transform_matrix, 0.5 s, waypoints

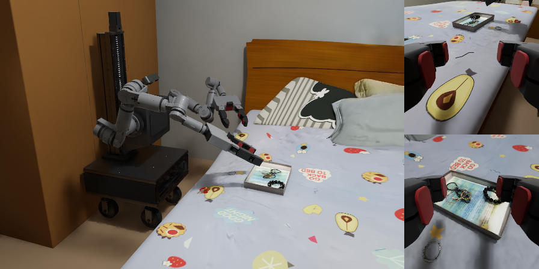R 853 -316 685, 77 40 -50, 45 -89 -1, 106. L 618 211 665, 52 -77 -37, -83 -55 -4, 106. Base. Camera 1155 -1927 1391, -32 88 -34, 94 34 0
right matrix: 0.451 0.453 0.769 0.853 0.222 -0.891 0.395 -0.316 0.864 -0.008 -0.503 0.685; gripper: 0.106
left matrix: 0.171 -0.834 0.524 0.618 -0.334 -0.550 -0.766 0.211 0.927 -0.044 -0.372 0.665; gripper: 0.106
base: 0.000 0.000 0.000

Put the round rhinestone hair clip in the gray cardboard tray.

right matrix: 0.397 0.513 0.761 0.781 0.228 -0.858 0.460 -0.384 0.889 -0.009 -0.457 0.688
left matrix: 0.173 -0.832 0.527 0.618 -0.337 -0.553 -0.762 0.212 0.926 -0.045 -0.376 0.666
base: 0.000 0.000 -0.001
